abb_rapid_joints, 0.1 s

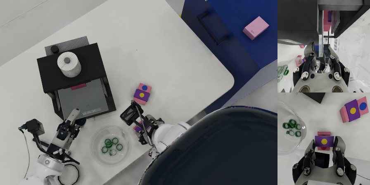R joints -74 -67 46 -113 -80 43 70, 346 -93 53, 48 5 -87, 11 -99 1, 56. L joints 62 -79 -80 -70 -13 -9 -60, 494 51 181, 43 -90 0, 0 0 100, 34. Camera 207 51 1052, 24 -20 -95, -65 -76 0
T_ROB_R: MoveAbsJ [-74.5,-67.2,45.5,-112.6,-79.6,42.9,69.9], vmax, fine, tool0;
T_ROB_R: g_MoveTo 56.2;
T_ROB_L: MoveAbsJ [61.6,-79.1,-80.1,-69.7,-13.1,-9.0,-59.7], vmax, fine, tool0;
T_ROB_L: g_MoveTo 33.8;

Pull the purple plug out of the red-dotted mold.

T_ROB_R: MoveAbsJ [-71.4,-64.3,51.8,-116.3,-74.9,34.3,74.5], vmax, fine, tool0;
T_ROB_R: g_MoveTo 39.7;
T_ROB_L: MoveAbsJ [63.9,-78.3,-80.4,-72.2,-13.4,-8.7,-59.7], vmax, fine, tool0;
T_ROB_L: g_MoveTo 34.4;
